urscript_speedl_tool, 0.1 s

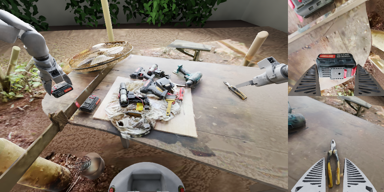R 646 486 586, -2 82 58, 97 -12 21, 57. L -514 477 540, -23 95 19, -65 -1 -76, 115. Base. Head 0 45. Camera 559, 0 71 71, 100 0 0

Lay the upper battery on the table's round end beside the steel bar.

speedl(in_tool([0.000, 0.000, 0.000, 0.00, 0.00, 0.00]), a=5) # right
rq_move(130) # right
speedl(in_tool([0.037, 0.006, 0.058, 0.01, 0.07, 0.05]), a=5) # left
rq_move(96) # left
set_base([0.000, 0.000, 0.00])
set_head([0.00, 0.00])
